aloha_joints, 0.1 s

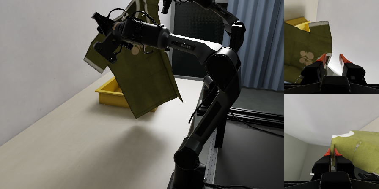R joints 14 70 -94 51 43 40, 243 -64 573, 56 83 -1, 14 -11 -98, 12. L joints -6 71 -73 -66 39 -71, 348 135 445, 74 -65 -17, 56 46 69, 43. Camera -83 925 596, 32 -86 -40, -94 -35 1
[-0.110, 1.243, -1.277, -1.145, 0.688, -1.242, 0.43, 0.252, 1.227, -1.641, 0.897, 0.753, 0.696, 0.12]

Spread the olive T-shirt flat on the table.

[-0.112, 1.247, -1.276, -1.157, 0.686, -1.231, 0.42, 0.252, 1.227, -1.641, 0.897, 0.753, 0.696, 0.00]
